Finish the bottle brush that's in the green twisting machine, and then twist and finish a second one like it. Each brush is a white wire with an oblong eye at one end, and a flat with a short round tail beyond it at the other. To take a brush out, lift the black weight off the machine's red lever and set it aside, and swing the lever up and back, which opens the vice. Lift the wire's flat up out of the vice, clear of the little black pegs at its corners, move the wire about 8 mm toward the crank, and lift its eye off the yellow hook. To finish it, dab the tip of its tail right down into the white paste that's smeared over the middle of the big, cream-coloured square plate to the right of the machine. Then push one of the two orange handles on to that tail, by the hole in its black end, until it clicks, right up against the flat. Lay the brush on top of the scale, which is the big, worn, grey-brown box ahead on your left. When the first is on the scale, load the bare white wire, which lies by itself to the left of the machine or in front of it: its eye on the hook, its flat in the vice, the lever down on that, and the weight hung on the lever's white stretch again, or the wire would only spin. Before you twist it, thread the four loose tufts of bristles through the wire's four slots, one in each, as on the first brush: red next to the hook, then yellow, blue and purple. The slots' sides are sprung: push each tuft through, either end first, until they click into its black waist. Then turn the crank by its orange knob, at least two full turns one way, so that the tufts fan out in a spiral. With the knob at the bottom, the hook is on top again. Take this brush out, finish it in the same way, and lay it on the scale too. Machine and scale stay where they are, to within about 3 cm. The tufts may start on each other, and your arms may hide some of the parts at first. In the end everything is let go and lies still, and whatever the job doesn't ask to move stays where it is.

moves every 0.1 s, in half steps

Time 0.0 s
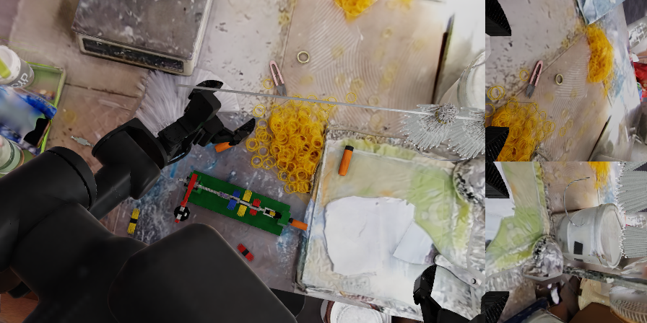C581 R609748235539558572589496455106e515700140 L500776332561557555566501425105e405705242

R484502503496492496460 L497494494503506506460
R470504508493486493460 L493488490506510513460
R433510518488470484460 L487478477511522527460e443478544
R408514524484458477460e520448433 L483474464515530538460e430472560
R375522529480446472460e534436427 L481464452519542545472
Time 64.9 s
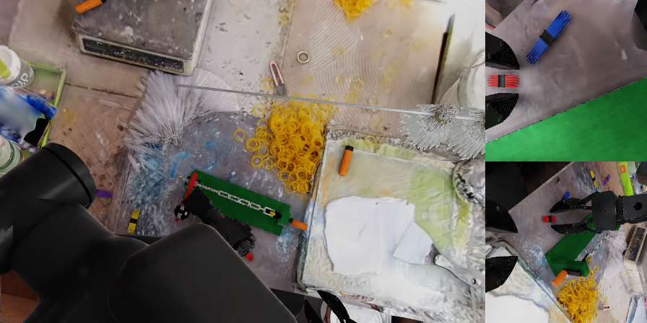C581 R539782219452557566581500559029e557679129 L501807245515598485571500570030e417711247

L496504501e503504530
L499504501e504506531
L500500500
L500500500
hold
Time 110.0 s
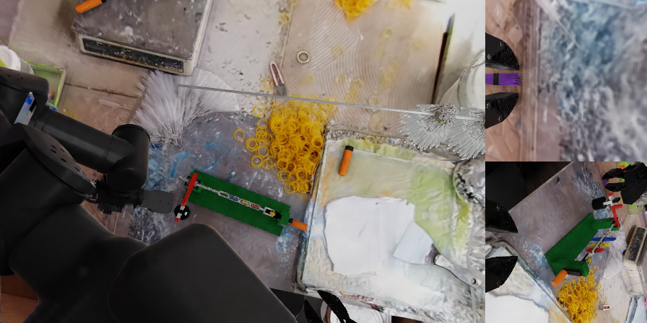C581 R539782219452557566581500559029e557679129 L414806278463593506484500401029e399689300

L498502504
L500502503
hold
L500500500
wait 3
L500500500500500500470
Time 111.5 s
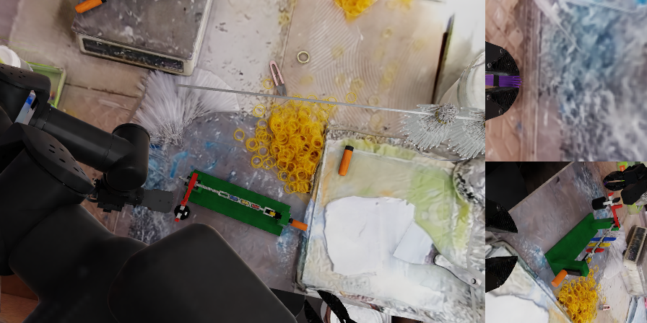C581 R539782219452557566581500559029e557679129 L414806279463593507484501401015e398687301

L508458500512488492490
L513436502519482485490
L522408507533470473490
L529390509543460467490
L538382506545456460490
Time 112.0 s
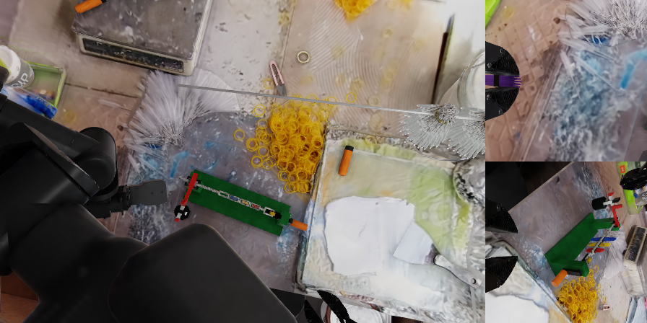C581 R539782219452557566581500559029e557679129 L421785283480594529513531406015e386674301

L548384508546454456490
L562396515541456450490
L574410517537458445490
L588432520533460444490
L600454515527462441490
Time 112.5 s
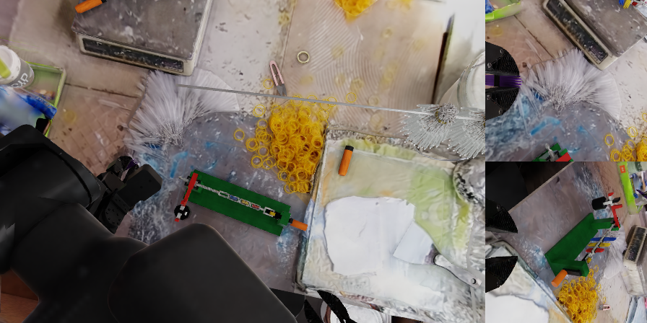C581 R539782219452557566581500559029e557679129 L442762292507579560566542437015e380667296

L612476504523468445490
L615490490520472450490
L626498470515478454490e513604368
L630502459512482457490e525600348
L611508453508482464490
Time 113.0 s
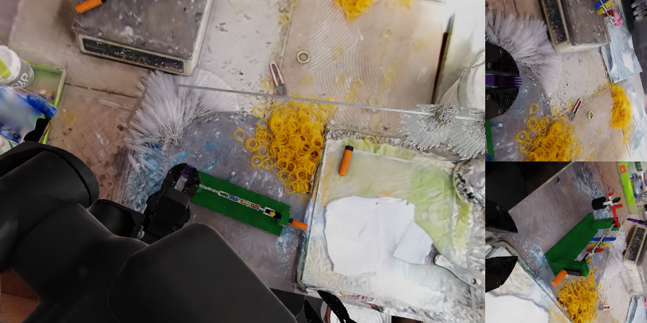C581 R539782219452557566581500559029e557679129 L474759287524561575590515459015e384690270

L607512455507486466490
L588516463506492473490e551546392
L565520471504496480490e538526401
L521522484502494493490
L505520493
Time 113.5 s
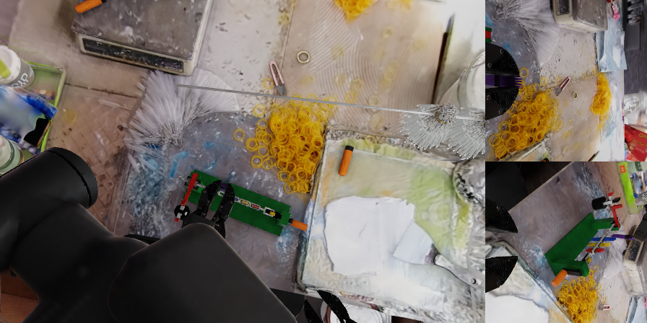C581 R539782219452557566581500559029e557679129 L490763279530553579593500464015e394700249

L501510499
Le498496483
L504498502e497496484
hold
hold
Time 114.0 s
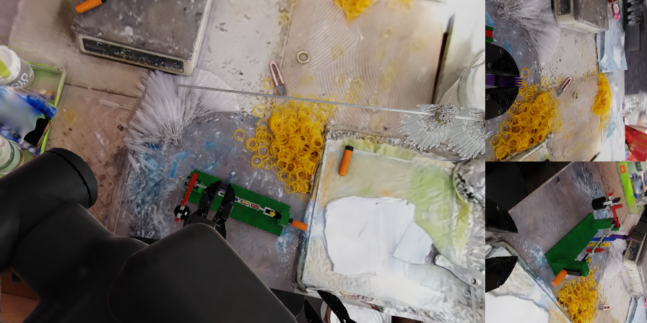C581 R539782219452557566581500559029e557679129 L491764279530553580594500465015e395700247

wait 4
L497504497499500496490
L497508497
L493518495499502499490
Re500500500 L497512497e501504510
L496516496
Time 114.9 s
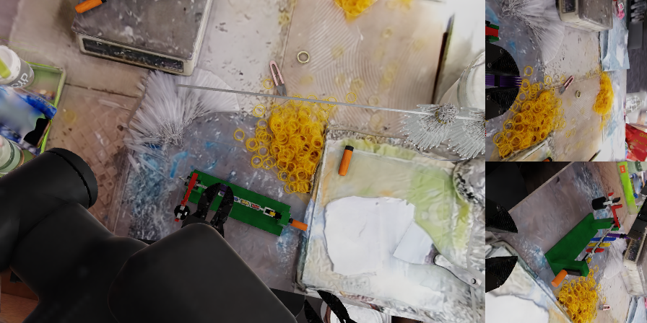C581 R539782219452557566581500559029e557679129 L490766278532553579593497464015e395700247

L500522497
L499530496
L499532496e512506484
L497536494e514506482
L494534497
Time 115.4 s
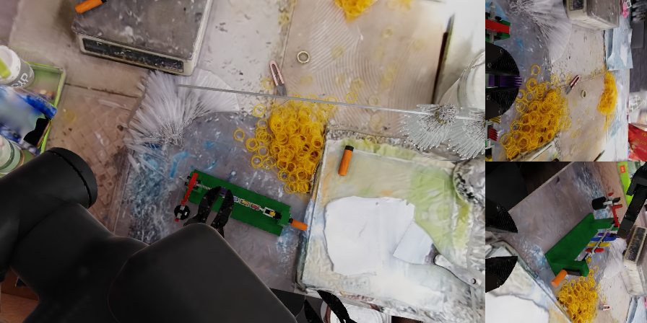C581 R539782219452557566581500559029e557679129 L490774277532553579593497464015e397701245

L494532497
L497522500
L499516501
L500508503
hold
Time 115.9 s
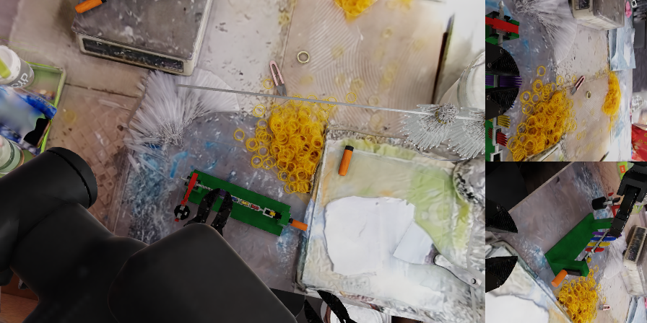C581 R539782219452557566581500559029e557679129 L489778277532553579593497464015e399702244

hold
hold
R498504513505496490500 L500502500499500499514
R494506527509494483500 L500500500499500499508
R490508560520486468500 L500500500500500500506
R487514581526480455500
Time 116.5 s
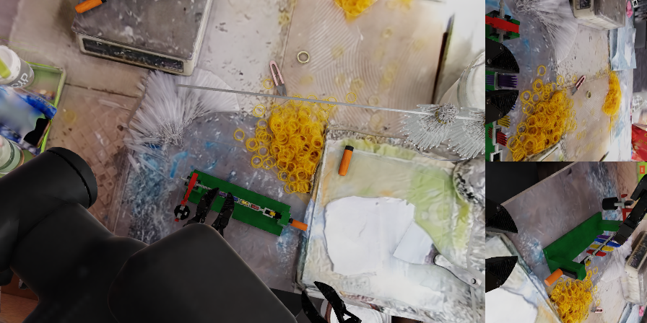C581 R538785226457560568574479565029e555683131 L489778277532553579593497464022e399702244

R486514610531474442500 L500496500497500503500
R484516622533470432500 L500492500494500503500
R484510617531474439500 L501482501484500503500
R485510603525476447500 L497478500477500507500
R489506572518484463500 L496458498470500511500
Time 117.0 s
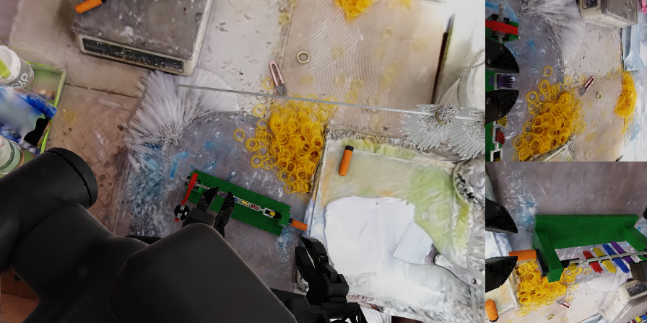C581 R535790251473561574533433567029e549694140 L489775276528565570593498464022e394700248

R492500553513490475500 L489448494464500514500e460472515
R496502522505494488500 L471440486466500510520e452462506
R498498510 L446444476468498510520
L423474462473500511515
L412498456477500510506
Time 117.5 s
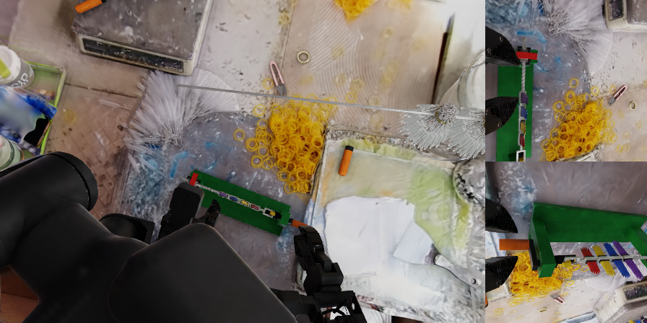C581 R534790256475561576525429565029e548696142 L477766270520585549594498465040e383690252

L413528454482500510500e451442488
L430544461485500508500e466454480
L449544473488500508500
L468534486491500505500
L488518495
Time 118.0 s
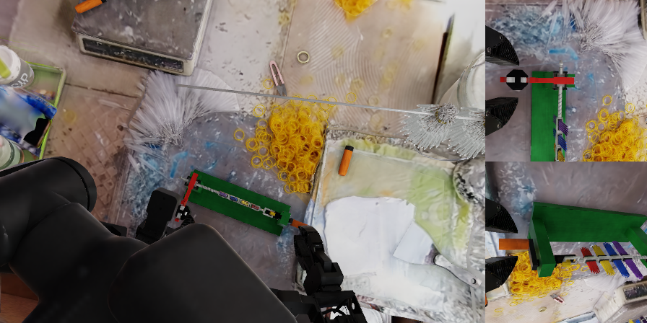C581 R534790256475561576525429565029e548697142 L464774264516590540593499465041e376682251

L493506498
hold
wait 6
R498506507
R496512514
R492516524500500503500
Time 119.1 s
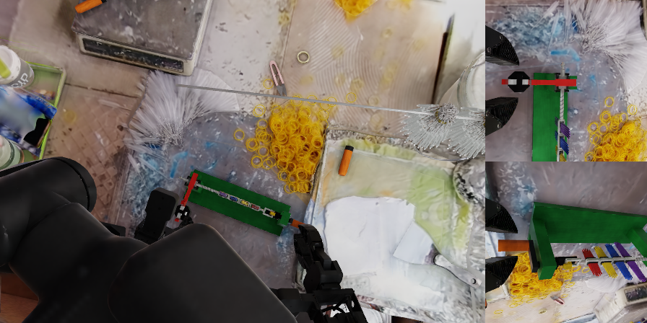C581 R534792257475561575525429566029e548698144 L463774263516591539594499465041e376682251

R490520531
R493516525
R493508517
R497504506501500501471
R498500504501500501471
